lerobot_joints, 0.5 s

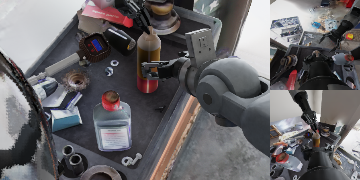R joints -147 -70 102 99 106 -19 16, 523 200 168, 41 71 -57, 87 -50 0, 91. L joints 115 36 -69 -80 -65 26 63, 554 261 205, 18 -48 -86, -94 -35 -1, 13. Camera 31 -119 790, 48 39 -79, 63 -78 0
{"right_j1.pos": -146.7, "right_j2.pos": -70.4, "right_j3.pos": 102.1, "right_j4.pos": 99.0, "right_j5.pos": 106.1, "right_j6.pos": -19.3, "right_j7.pos": 15.6, "right_grip.pos": 89, "left_j1.pos": 114.5, "left_j2.pos": 35.9, "left_j3.pos": -68.6, "left_j4.pos": -80.3, "left_j5.pos": -64.6, "left_j6.pos": 25.7, "left_j7.pos": 62.6, "left_grip.pos": 13}

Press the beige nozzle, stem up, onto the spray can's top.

{"right_j1.pos": -146.7, "right_j2.pos": -70.4, "right_j3.pos": 102.1, "right_j4.pos": 99.0, "right_j5.pos": 106.1, "right_j6.pos": -19.3, "right_j7.pos": 15.6, "right_grip.pos": 89, "left_j1.pos": 113.5, "left_j2.pos": 36.7, "left_j3.pos": -66.6, "left_j4.pos": -80.5, "left_j5.pos": -65.7, "left_j6.pos": 25.1, "left_j7.pos": 62.1, "left_grip.pos": 40}
